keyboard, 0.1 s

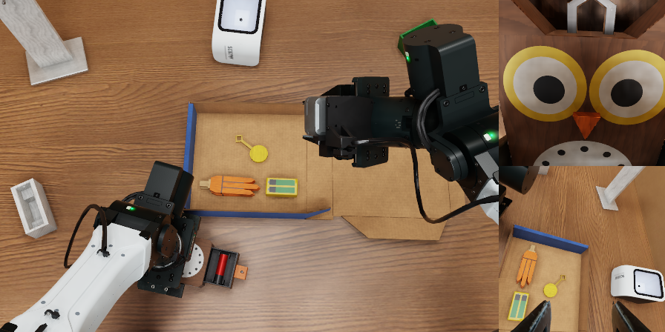R 55 630 275, -78 56 28, -1 -45 89, 39. L -148 874 143, 6 100 2, 18 -3 98, 77. Camera 905, -4 95 32, 100 4 0

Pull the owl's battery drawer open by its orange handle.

L> r1 x21
